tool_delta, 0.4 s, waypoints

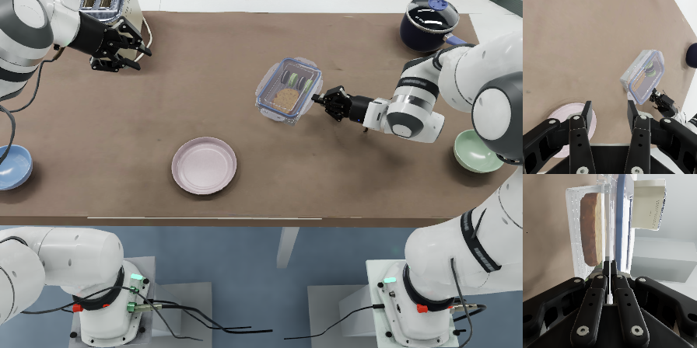R 168 851 676, -85 23 47, -20 -97 11, 4. L -280 639 623, 59 77 25, 70 -64 31, 45. Camera 911, 1 89 45, 100 -1 0

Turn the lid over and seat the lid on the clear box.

R500501498500501500525 L500500500500500500501
